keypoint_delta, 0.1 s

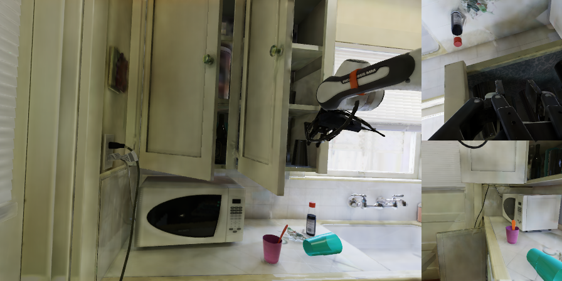R 434 -7 858, -5 78 63, -98 -15 11, 29. Camera 476, 0 0 100, 100 -5 0

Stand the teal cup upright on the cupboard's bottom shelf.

R540562509492534443492520471
